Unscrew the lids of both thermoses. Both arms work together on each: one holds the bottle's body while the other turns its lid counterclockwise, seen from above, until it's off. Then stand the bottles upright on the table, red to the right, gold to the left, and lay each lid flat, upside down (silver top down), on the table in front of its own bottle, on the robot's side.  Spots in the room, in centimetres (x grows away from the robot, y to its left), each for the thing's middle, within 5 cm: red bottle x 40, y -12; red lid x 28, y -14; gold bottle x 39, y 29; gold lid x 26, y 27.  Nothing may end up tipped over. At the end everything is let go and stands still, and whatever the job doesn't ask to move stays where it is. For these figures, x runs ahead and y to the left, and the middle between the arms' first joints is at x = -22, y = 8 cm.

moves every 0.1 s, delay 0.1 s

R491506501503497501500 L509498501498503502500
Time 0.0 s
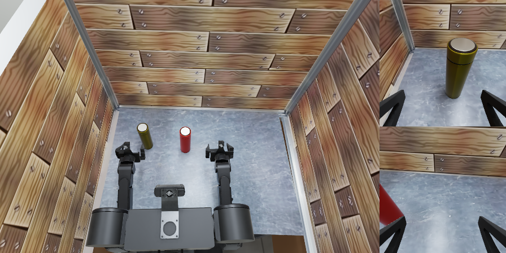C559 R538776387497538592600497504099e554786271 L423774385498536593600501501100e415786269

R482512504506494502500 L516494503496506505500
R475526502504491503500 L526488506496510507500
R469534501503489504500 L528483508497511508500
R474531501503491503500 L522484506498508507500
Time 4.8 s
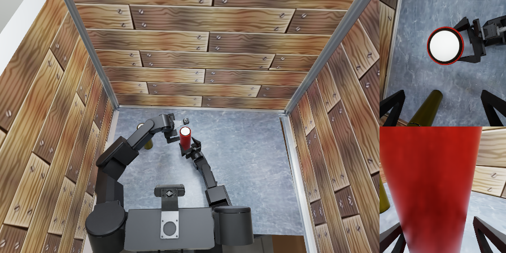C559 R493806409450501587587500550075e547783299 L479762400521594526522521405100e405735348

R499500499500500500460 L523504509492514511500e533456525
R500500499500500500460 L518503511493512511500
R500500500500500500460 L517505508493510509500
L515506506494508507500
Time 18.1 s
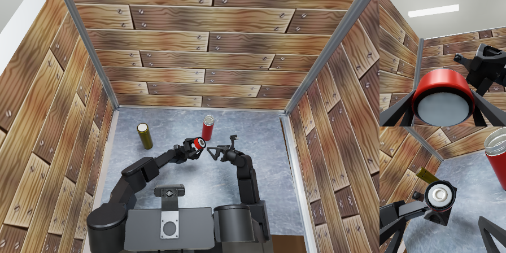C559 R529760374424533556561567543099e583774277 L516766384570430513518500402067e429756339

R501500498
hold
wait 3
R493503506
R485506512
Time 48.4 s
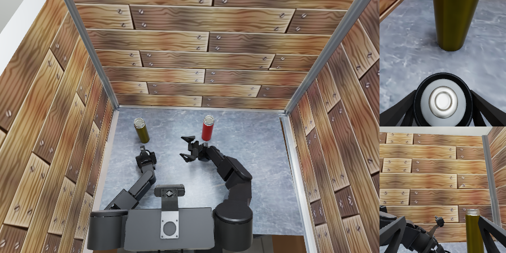C559 R487775384420440504505500600099e564757335 L432819391475561575595501531066e402778297

L500515501
L498514500
L498508500
L499503500
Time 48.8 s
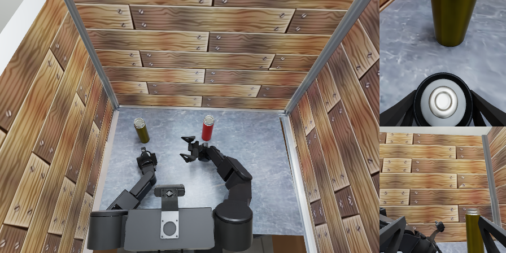C559 R488775384420440504506500600099e564757335 L432823391475561575595501531066e404779296

L500499501500499499536
L500499501500499499536
L500499501500500499531
L501499501500500499511
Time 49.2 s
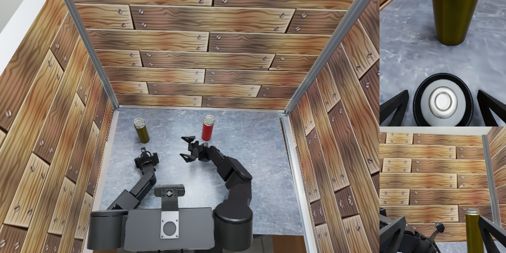C559 R488775384420440504506500600099e564757335 L432824391475561575595501531094e404779296

Le503502497
hold
hold
hold
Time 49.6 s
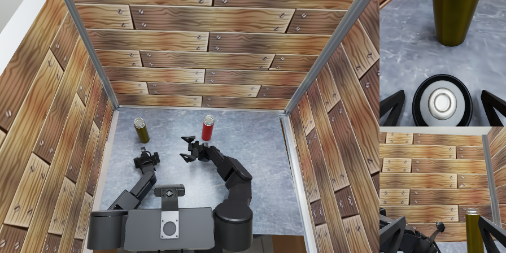C559 R488775384420440504506500600099e564757335 L432824391475562575595500532100e405779296

hold
L500490496
L501479493
L505466493
L503463493503501500500
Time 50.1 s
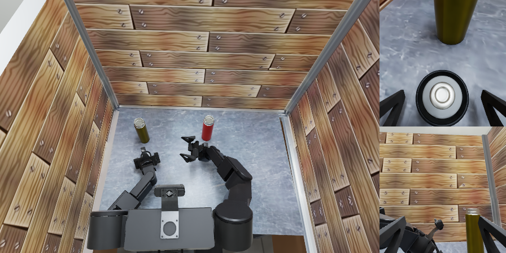C559 R488775384420440504506500600099e564757335 L433820389475564573594500533100e404779295

L502466494503501500500
L503478497
L502482498
Re499504496 L499482498
